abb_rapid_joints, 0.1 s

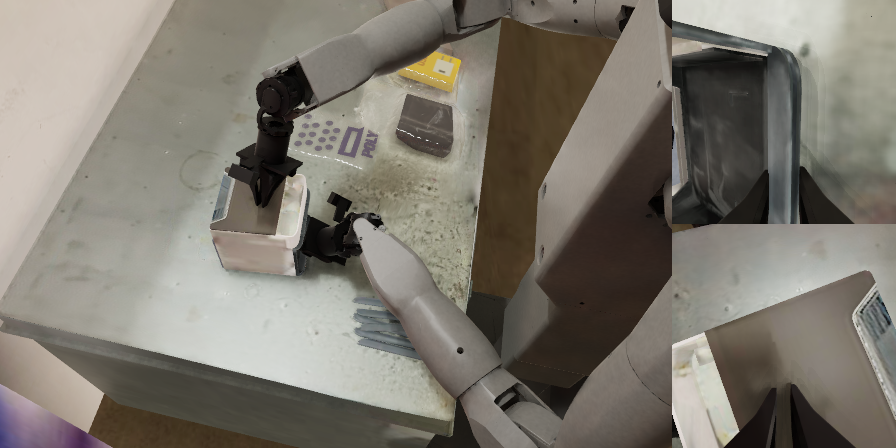R joints -53 -37 65 91 -21 -51 48, 618 -17 182, 12 49 -86, 97 -25 -1, 9. L joints 10 17 -43 -97 -58 41 46, 544 -26 18, 60 -19 -78, -80 -9 -60, 18. Camera 352 528 1058, 12 -51 -85, -98 -22 0
T_ROB_R: MoveAbsJ [-53.0,-36.9,65.2,91.0,-21.1,-50.7,47.9], vmax, fine, tool0;
T_ROB_R: g_MoveTo 9.0;
T_ROB_L: MoveAbsJ [10.3,17.2,-43.3,-96.9,-57.6,40.6,45.6], vmax, fine, tool0;
T_ROB_L: g_MoveTo 17.7;

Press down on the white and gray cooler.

T_ROB_R: MoveAbsJ [-52.6,-37.0,64.9,90.7,-21.1,-50.1,47.0], vmax, fine, tool0;
T_ROB_R: g_MoveTo 9.9;
T_ROB_L: MoveAbsJ [8.5,15.5,-41.0,-97.0,-60.1,39.8,46.3], vmax, fine, tool0;
T_ROB_L: g_MoveTo 0.0;
